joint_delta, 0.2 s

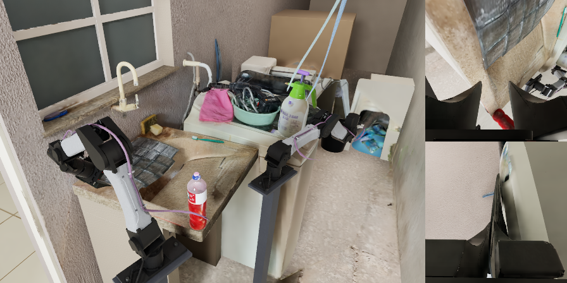R joints -97 172 130 40 -59 101, 77 -961 41, 78 -62 -2, 13 18 -97, 3. L joints 8 109 77 -46 43 -8, 366 239 95, 25 -65 -71, 10 -72 69, 43. Camera -551 606 795, 61 -61 -51, -71 -71 0

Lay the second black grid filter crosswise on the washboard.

R495391381561559543497 L500500500500500500501
